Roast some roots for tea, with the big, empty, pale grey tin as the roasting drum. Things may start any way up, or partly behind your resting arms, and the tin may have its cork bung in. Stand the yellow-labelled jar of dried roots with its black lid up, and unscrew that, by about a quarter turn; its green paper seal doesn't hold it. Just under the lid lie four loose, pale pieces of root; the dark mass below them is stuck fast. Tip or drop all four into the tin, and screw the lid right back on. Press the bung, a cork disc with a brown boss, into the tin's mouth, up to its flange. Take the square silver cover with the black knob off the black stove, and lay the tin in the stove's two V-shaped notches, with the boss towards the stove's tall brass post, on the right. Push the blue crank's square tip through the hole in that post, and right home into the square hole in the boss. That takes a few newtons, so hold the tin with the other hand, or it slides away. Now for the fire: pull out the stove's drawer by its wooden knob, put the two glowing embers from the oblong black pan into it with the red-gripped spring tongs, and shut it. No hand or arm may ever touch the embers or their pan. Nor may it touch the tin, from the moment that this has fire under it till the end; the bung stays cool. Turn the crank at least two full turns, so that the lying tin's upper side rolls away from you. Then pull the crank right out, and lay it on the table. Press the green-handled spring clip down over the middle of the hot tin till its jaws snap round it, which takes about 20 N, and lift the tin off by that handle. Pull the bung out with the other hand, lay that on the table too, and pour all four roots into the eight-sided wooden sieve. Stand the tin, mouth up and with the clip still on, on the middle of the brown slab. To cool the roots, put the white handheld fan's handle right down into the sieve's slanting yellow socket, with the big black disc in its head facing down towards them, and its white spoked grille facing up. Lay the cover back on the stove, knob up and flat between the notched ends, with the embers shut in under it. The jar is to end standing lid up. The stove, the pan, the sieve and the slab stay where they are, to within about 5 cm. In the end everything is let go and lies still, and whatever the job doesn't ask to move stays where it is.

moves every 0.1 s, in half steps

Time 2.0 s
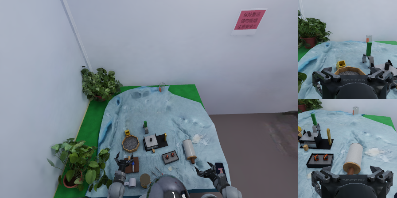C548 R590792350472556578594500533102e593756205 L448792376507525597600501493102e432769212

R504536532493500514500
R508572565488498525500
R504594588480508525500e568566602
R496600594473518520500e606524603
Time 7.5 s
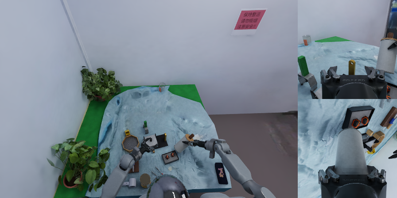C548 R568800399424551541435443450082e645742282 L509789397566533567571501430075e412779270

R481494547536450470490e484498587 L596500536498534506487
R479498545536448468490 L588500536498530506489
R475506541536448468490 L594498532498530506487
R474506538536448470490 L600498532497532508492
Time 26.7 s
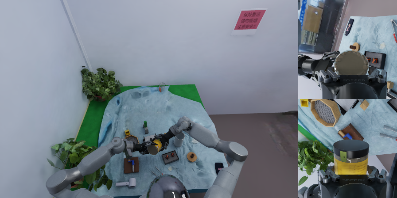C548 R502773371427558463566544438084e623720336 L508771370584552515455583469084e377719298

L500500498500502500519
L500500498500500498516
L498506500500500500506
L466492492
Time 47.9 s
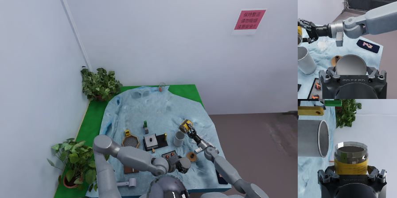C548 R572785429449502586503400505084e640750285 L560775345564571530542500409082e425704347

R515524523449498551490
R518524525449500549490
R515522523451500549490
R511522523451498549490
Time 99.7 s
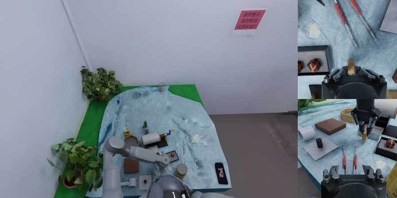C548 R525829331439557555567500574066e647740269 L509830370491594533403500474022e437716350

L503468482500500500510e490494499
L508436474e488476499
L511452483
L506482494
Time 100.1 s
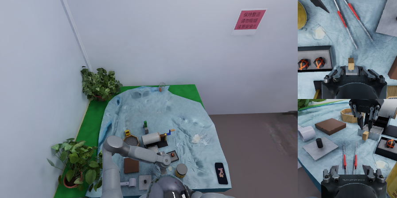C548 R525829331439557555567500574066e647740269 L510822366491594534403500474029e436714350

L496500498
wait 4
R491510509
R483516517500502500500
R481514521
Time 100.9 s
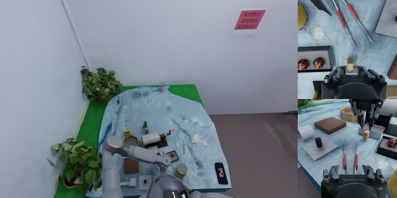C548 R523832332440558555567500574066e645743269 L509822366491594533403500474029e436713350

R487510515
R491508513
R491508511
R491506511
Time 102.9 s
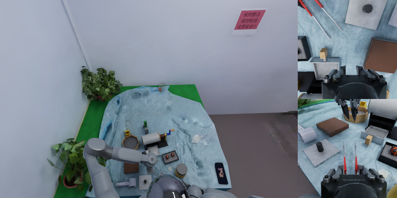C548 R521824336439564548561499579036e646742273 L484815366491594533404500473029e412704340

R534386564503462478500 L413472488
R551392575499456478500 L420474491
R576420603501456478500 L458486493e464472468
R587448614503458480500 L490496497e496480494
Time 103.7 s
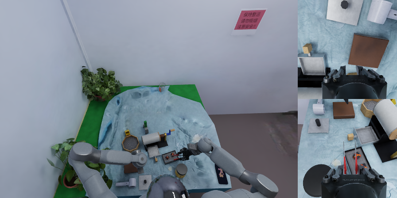C548 R549807366445583504501495600036e646732294 L471811364491594533403500474029e399698331

R585506608495468482500
R578506595495470482500 Le506486502
R545504555497484490500 Le506486502
R512498525
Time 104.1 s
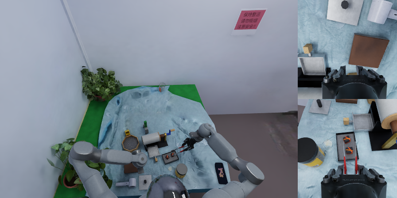C548 R563808383455589492481499598036e638735311 L471811364491594533403500474029e400696332

hold
hold
hold
R497512508500490500500
R497526516500478500500
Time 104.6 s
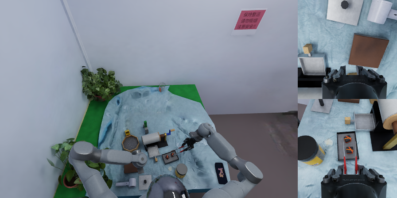C548 R563809383456589489475500597036e637736313 L471811364491594533403500474029e400696332

R497534514498482500500
R501534512498490498500e488488527
R504534506e497480518
R504532504
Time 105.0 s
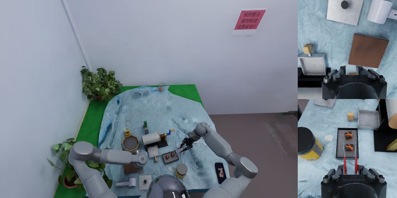C548 R563816385457589485468500595036e634735318 L471811364491594533403500474029e400696332

R502524498
R500518498
R502512498500500500465
R500506498500500500465e506478504
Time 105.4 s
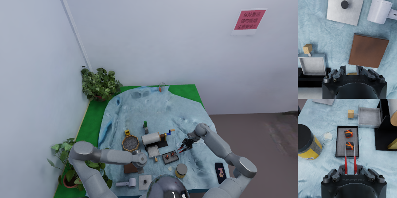C548 R562819385457589485468500595030e633735318 L471811364491594533403500474029e400696332

R500504500500500500471e506478504
R508502501500500498471
R506502500500500500471
R504502500
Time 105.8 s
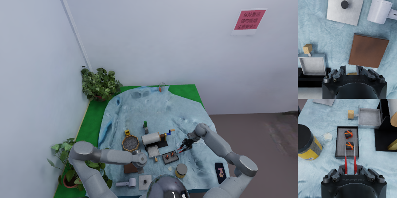C548 R562819385457589485467500595030e634733319 L471811364491594533403500474029e400696332

R504474500
R502444498
R468436504506510506490
R433446506511516513490
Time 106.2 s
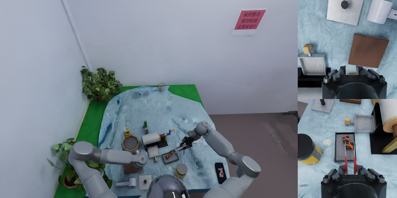C548 R558810386454588489473497596030e635731318 L471811364491594533403500474029e400696332

R398470498505516510490e498502504
R376488498499518508490e476516525
R362502497496516504490
R364510497494514498490
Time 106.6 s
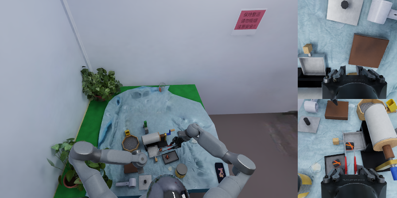C548 R534808387450586496487497599030e630734323 L471811364491594533403500474029e400696332

R380518496495514492490
R396522495495514488490
R440540496499508492490
R476556498
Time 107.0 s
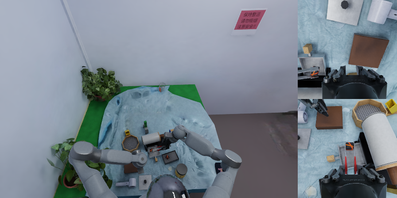C548 R517812387454589498494499600030e620739331 L471811364491594533403500474029e400696332

R504558498
R502542496
R500518500
R502508500
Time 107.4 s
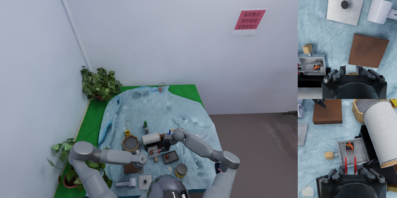C548 R517820387455589498495500600030e619742330 L471811364491594533403500474029e400696332

hold
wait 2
R500502500500500500514
R500500498500500500507
R500476498
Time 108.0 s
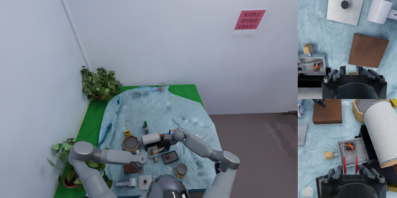C548 R517820387455589498495500600038e619742330 L471811364491594533403500474029e400696332

R500452498
R510438505502494500500
R518438505502486500500
R546458507502472500500
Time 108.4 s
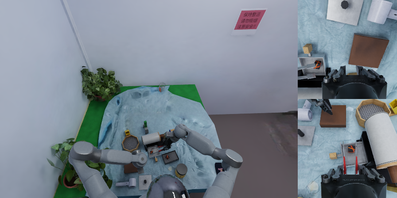C548 R520809385455589493486500599038e621736332 L471811364491594533403500474029e400696332

R570478508502458500500
R598490510502452498500
R608488509502446500500e511452509
R604500509500450498500e503456514
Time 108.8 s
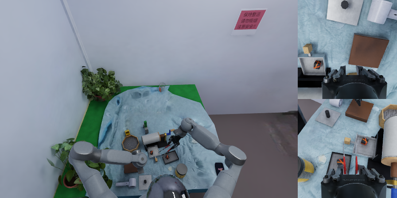C548 R538807385460589477449499586038e623729333 L471811364491594533403500474029e400696332

R600512510500456494500
R554510505498476496500
R516502505
hold
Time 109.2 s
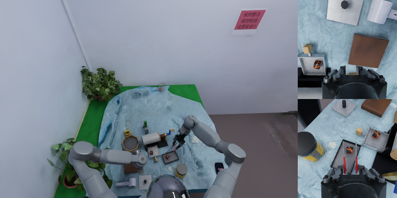C548 R548808386465589471437501577038e622726335 L471811364491594533403500474029e400696332

hold
hold
R500520502
R500542502502498502500
R500552498
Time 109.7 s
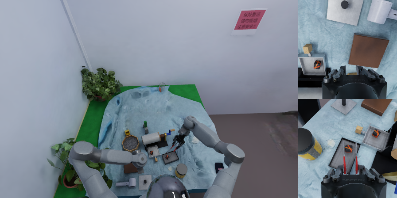C548 R547811387465589472436499577038e621727335 L471811364491594533403500474029e400696332

R502550496e491492509
R500534498e491480513
R506520500
R502508504500500498463
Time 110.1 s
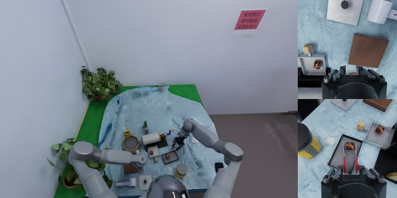C548 R547819386465589471436500577038e620726336 L471811364491594533403500474029e400696332

R500504502500500500463
R500500500500500500471e498482506
R500500500500500500471e500482506
R504500502500500498471
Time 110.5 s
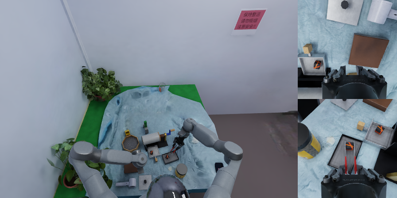C548 R547819386465589471436500577030e620724337 L471811364491594533403500474029e400696332

hold
R500474502
R500446502
R481438509506514504490
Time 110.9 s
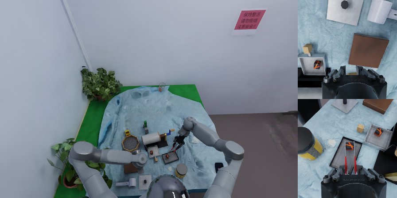C548 R547813386464589472438500578030e621721337 L471811364491594533403500474029e400696332

R465446512509526509490
R439466512506540506490e519480487
R415480521500552504490e502492500
R421514517494544498490
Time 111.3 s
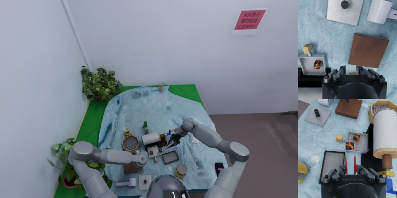C548 R536807391455588486462496593030e625719335 L471811364491594533403500474029e400696332

R431540516492536494490
R461556508494520496490
R486558501
R504550500
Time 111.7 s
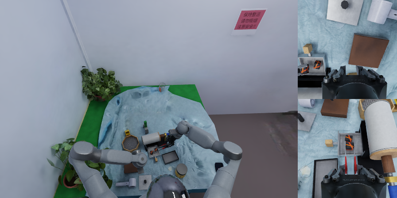C548 R527817393456589490477500597030e619724338 L471811364491594533403500474029e400696332

R502538498
R500518500e496518498
R500508500e498514496
hold
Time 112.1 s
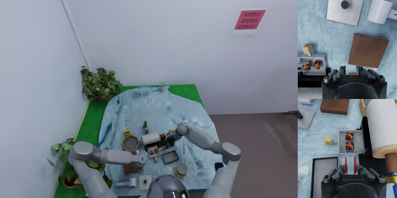C548 R527821392456589490477500597030e618727338 L471811364491594533403500474029e401696332

hold
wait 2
R500500500500502500514 L534512498506510500496
R500500500500500500507 L566522496512522501500
R500472500 L585532485514526501491
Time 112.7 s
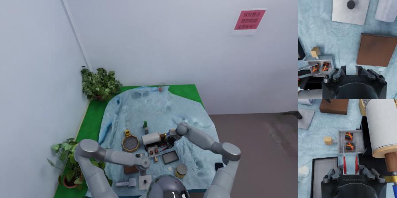C548 R527820392456589489478500597038e619727337 L481813365494591541401501484025e408699338

R500446500 L587534485514526501492
R518436501502510506500 L579532485512522503485
R538446494503518512500 L567528490512518503488e562550530
R577476487505532522500 L577528489514518501491e568562526
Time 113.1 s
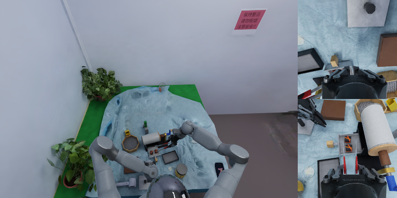C548 R532809392449586496487497599038e628724329 L497819363501586551400501500008e424707346

R596496478504540528500 L589532484516518501500
R618516467504546528500e598516346 L573542487512514501500
R616514467506550530500e582502343 L547556493508508503500e538580500
R619520459504550530500 L515542511e495572488
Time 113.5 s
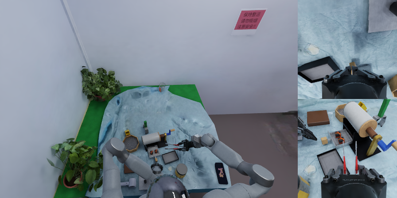C548 R555810388433572520523494597038e646724301 L511827361505582557400500510004e437719349

R621524460504550526500 L501528516
R619538457503552522500 L492508532
R613548453501550520500 L492504530e469514488
R589566450497542514500 L487500539e461512485
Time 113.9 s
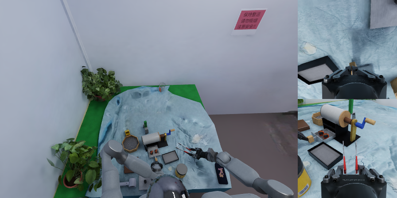C548 R578817382435559547557497582038e652717282 L510829367505582557400500510004e433723348

R569574454497534508500 L483502547
R536574468498520504500 L482500555
R519576479496508500500 L482496557
R504554494 L482496559
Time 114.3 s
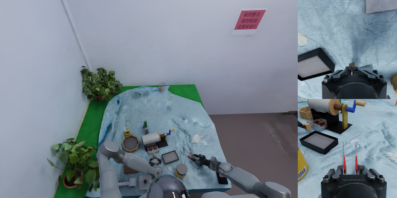C548 R584831377439558555567500574038e652719281 L508830376505582557400500510004e428722346

R504540498e494532504 L482496559
R504524500e496524498 L485496547
R502514498 L488496533
R500506500500500500529 L490498525
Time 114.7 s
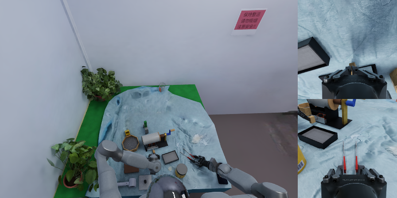C548 R585835376440558555567500574042e651722281 L506830384505582557400500509004e426721346

R500500500502500502529 L490498523
R500500500500500502519 L493498518
R502502500500500500505 L495498510
R519480483 L496498506
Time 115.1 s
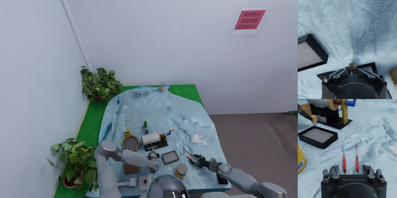C548 R585835376439557555567500574066e652722281 L505830386505582557400500509004e425720346

R538460468 L496498506
R518446495506488494500 L496498504
R484442533513476489500 L496498504
R457432573519468487500 L496498506
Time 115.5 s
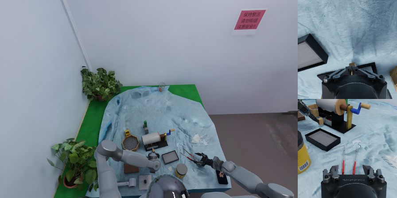C548 R586825377436558550557493582066e652717280 L505830386505582557400500509004e425720346

R449436585521466485500 L496498506
R446440591521466485491 L496498504
R448444587521466485491 L496498504
R450444591521466483490 L496498506
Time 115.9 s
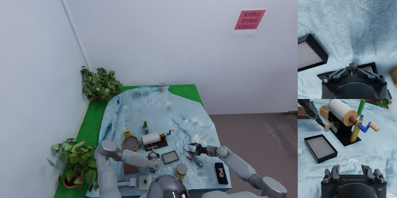C548 R575815392431560540531475592058e650724289 L505830386505582557400500509004e425720346

R448444591521466481494e472548562 L498498506
R446442591521468483491e468546568 L496498504
R446444587521470483493 L496498504e490504495
R444448587521468481494 L496498506
